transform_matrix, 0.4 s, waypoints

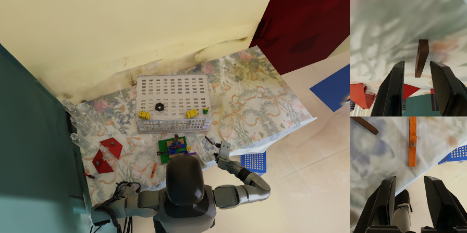R 233 -225 49, 46 -14 -88, -33 -94 -2, 29. L 107 326 13, 31 40 -87, -79 61 0, 27. Camera -43 47 1163, 43 -3 -90, -6 -100 0
right matrix: 0.824 -0.328 0.463 0.233 -0.298 -0.945 -0.139 -0.225 0.483 -0.023 -0.875 0.049; gripper: 0.029
left matrix: -0.525 -0.794 0.307 0.107 -0.689 0.608 0.395 0.326 -0.500 -0.004 -0.866 0.013; gripper: 0.027

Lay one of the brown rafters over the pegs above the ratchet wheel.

right matrix: 0.827 -0.322 0.461 0.232 -0.284 -0.947 -0.152 -0.229 0.486 -0.005 -0.874 0.049
left matrix: -0.534 -0.793 0.294 0.103 -0.681 0.610 0.406 0.329 -0.501 0.017 -0.866 0.013
